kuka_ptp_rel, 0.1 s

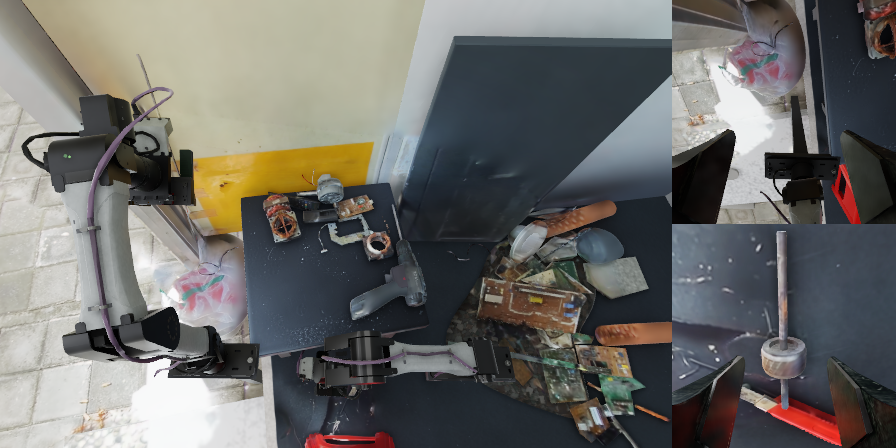R joints 93 162 54 44 2 4, -11 22 62, 1 45 -89, 100 -3 0, 68. L joints 12 85 110 -88 4 9, 269 358 654, 46 2 -89, 2 -100 -1, 87. Camera -92 32 1255, 46 -1 -89, 1 -100 2

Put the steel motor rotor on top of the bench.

R: PTP_REL {A1 -0.03, A2 1.30, A3 1.01, A4 0.20, A5 -0.04, A6 -0.04}
R: GRIP(68.5)
